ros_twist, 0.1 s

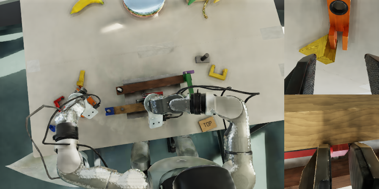R 270 77 92, 22 23 -95, -12 97 21, 14. L 328 343 53, 48 17 -86, -54 83 -14, 40. Camera 176 101 833, 16 -2 -99, -10 -99 0

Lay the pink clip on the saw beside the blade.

right_twist: {linear: {x: 0.000, y: 0.000, z: 0.000}, angular: {x: 0.00, y: 0.00, z: 0.00}}
right_gripper: {position: 0.028}
left_twist: {linear: {x: 0.000, y: 0.000, z: 0.000}, angular: {x: 0.00, y: 0.00, z: 0.00}}
left_gripper: {position: 0.042}
